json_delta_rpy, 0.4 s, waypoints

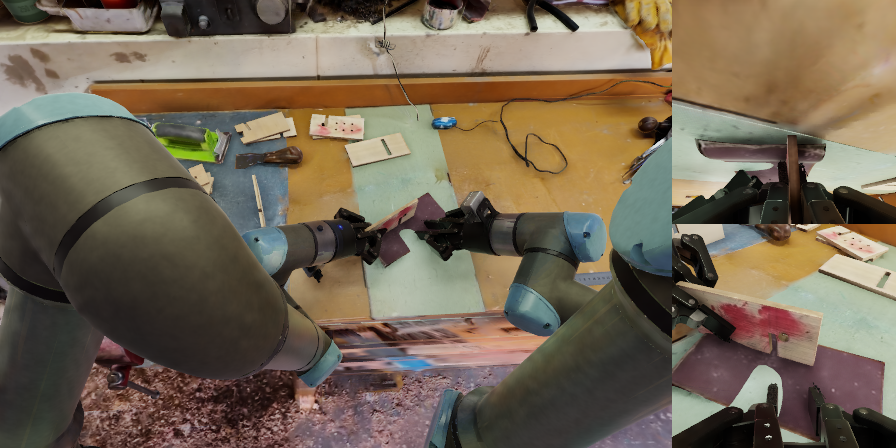R 479 -227 15, 46 54 -71, 77 -64 0, 28. L 476 -121 27, 41 -71 -57, 87 50 0, 7. Camera 100 4 742, 48 -5 -87, -6 -100 2

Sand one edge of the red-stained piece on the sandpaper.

{"right": {"position": {"x": -0.7, "y": -0.1, "z": 0.9}, "rotation": {"roll": 0.1, "pitch": 0.5, "yaw": -0.3}}, "left": {"position": {"x": 32.4, "y": -55.8, "z": 4.4}, "rotation": {"roll": 0.0, "pitch": -0.1, "yaw": 0.2}, "grip": 0.00}}
